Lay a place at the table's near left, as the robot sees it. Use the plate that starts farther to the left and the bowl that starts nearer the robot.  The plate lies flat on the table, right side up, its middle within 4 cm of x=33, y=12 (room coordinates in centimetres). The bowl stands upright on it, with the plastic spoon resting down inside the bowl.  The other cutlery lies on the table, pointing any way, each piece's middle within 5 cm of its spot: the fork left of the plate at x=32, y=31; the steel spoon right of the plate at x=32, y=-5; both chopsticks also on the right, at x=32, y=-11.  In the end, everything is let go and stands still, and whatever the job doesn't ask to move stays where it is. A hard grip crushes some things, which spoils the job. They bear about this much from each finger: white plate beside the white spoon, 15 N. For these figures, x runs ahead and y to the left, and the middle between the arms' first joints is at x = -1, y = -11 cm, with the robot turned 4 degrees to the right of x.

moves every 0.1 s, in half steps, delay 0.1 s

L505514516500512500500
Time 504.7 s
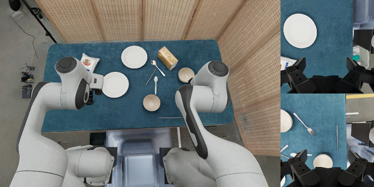C571 R564700317501600501495501400085e559617198 L437698321501600504496504400085e434617200

L512528533500522500500
L520548553500536500500
L525564567498546502500
L519556557496538502500
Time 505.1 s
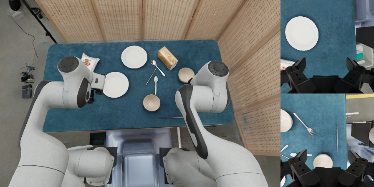C571 R564700317501600501495501400085e559617198 L439700325501600505485505401085e434616203

L519560561496540502500
L519558569496544502500
L513544559498534502500
L515550563498538502500
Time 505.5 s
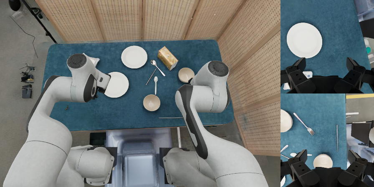C571 R564700317501600501495501400085e559617198 L442708332501600504466504406085e432612215

L519556571498542502500
L515546559498536502500
L517552563498538502500
L519558571498544502500
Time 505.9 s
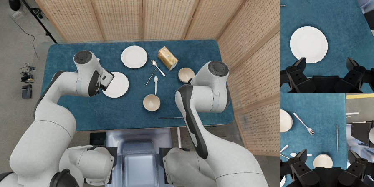C571 R564700317501600501495501400085e559617198 L445715339502600503450504413085e432609226

L513546559498534502500
L515554565498538502500
L519558571498542502500
L515548559500534502500
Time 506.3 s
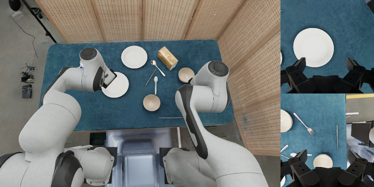C571 R564700317501600501495501400085e559617198 L448721347502600503435503424085e434608237

L519554565498538502500
L521560571498544502500
L517548561500534500500
L519556567500538500500
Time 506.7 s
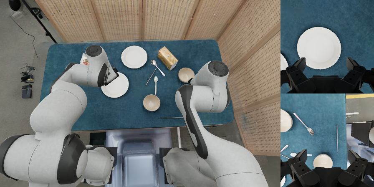C571 R564700317501600501495501400085e559617198 L450728354501600502422502438085e436609249

L523560571500542500500
L519548559500534498500
L523556565498536498500
L527560571498542498500
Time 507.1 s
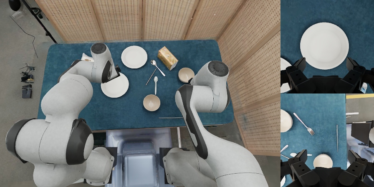C571 R564700317501600501495501400085e559617198 L452734361500600502412501453085e438612259

L523550561500534498500
L527556567500536498500
L529562571500540498500
L525550559500532498500
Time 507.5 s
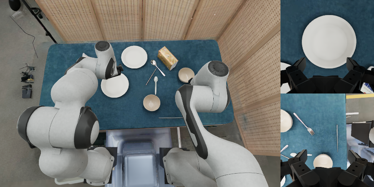C571 R564700317501600501495501400085e559617198 L455741369500600501405500470085e440615269

L527556565500536498500
L529562571500542498500
L523550561500534498500
L523558567500532498500
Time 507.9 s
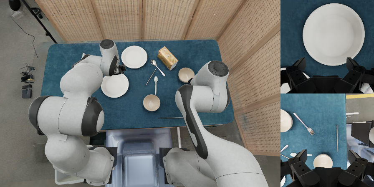C571 R564700317501600501495501400085e559617198 L458748376500600500401500488085e442620278

L523562571500532498500
L521562571500532498500
L519564569500534500500
L515560561500532500500
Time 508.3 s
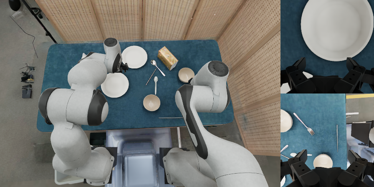C571 R564700317501600501495501400085e559617198 L461755383500600500400500504085e444626287

L513552555502530500500
L510544547502526500500
L508532538502520500500
L505528530502520500500
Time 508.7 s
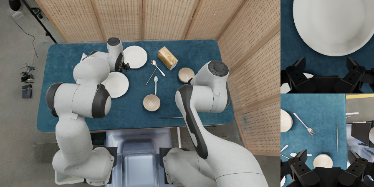C571 R564700317501600501495501400085e559617198 L463761389500600499401500517085e445632293

L505526526502520498500
L503526522502522498500
L503526522502522498500
L503526522502522500500
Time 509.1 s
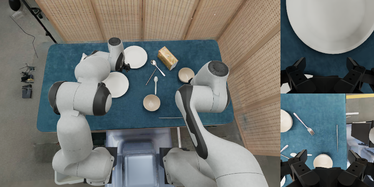C571 R564700317501600501495501400085e559617198 L464764390500600499403500526085e445634296

L503526522502518500500
L503520520502514500500
L503516518502508498500
L501510516502506498500
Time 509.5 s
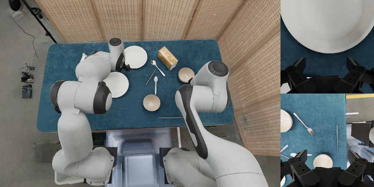C571 R564700317501600501495501400085e559617198 L464767391499600498405500533085e445636297

L501508514
L501508512
L501508512
L502508510
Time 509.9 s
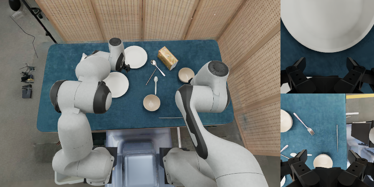C571 R564700317501600501495501400085e559617198 L464767392500600499406500534085e444637298

L500506508
L500504504
hold
hold
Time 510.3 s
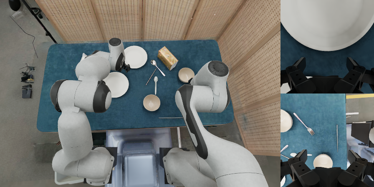C571 R564700317501600501495501400085e559617198 L464768393500600499406500535085e444638299

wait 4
L498504500
L496510502
L496512504
L494518506502498500500
L494520506
L496520506
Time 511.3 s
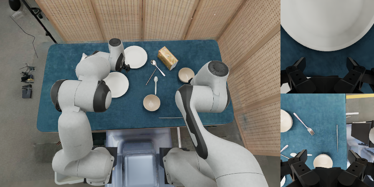C571 R564700317501600501495501400085e559617198 L464769394500600500406500535085e444638300

L496522504
L498522504
L498518504
L498520504
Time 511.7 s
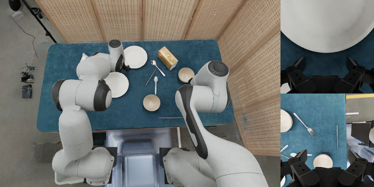C571 R564700317501600501495501400085e559617198 L463772394501600500406501534085e444640301

L498520504
L498518504
L498520506
L498520506
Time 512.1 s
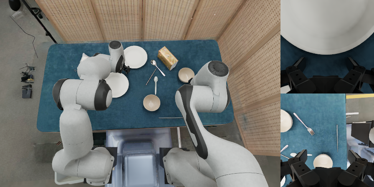C571 R564700317501600501495501400085e559617198 L463774394501600500406501535085e444641302

L498518506
L498518504
L498520504
L498522504
L498524504
L498526504
L498530504
L500500500
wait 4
L498492496
L494484492500496502500
L491482480
L487482469
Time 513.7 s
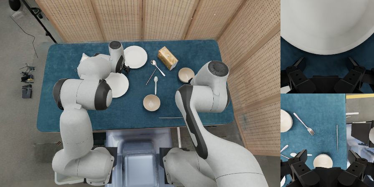C571 R564700317501600501495501400085e559617198 L463775394501600500406500535085e444641302

L482484455
L480484447
L477484439
L477484435
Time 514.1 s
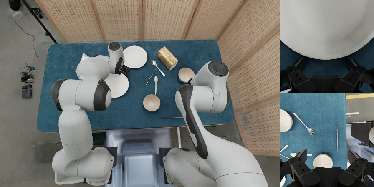C571 R564700317501600501495501400085e559617198 L462775391500600500406500534085e443639300

L477484433
L477484433
L477484433
L477484433
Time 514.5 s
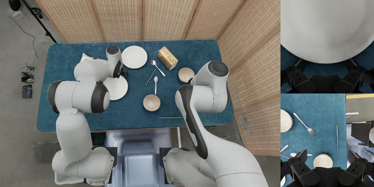C571 R564700317501600501495501400085e559617198 L460774384500600500406500534085e442636297

L477484433
L477484433
L477486433
L477486433
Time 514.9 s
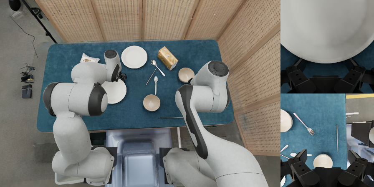C571 R564700317501600501495501400085e559617198 L457774377500600500406500534085e441632294

L477486433
L477486433
L477486433
L477486433
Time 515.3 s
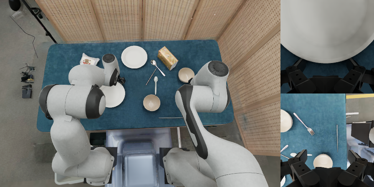C571 R564700317501600501495501400085e559617198 L455774370500600500406500533085e440629291

L477486433
L477486433
L477486433
L477488433
